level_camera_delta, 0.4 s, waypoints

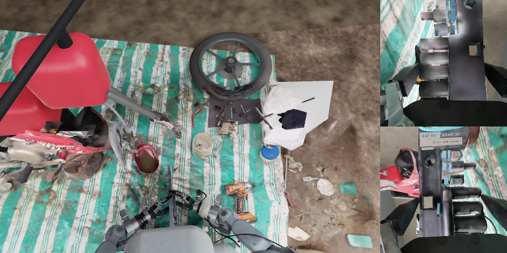R -120 1322 279, -91 13 39, 2 96 -27, 101. L -108 1313 256, 82 13 55, -2 -96 26, 94. Camera 1485, -2 90 44, 100 2 0

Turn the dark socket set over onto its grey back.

R500500500501499500460 L500500499500500500458
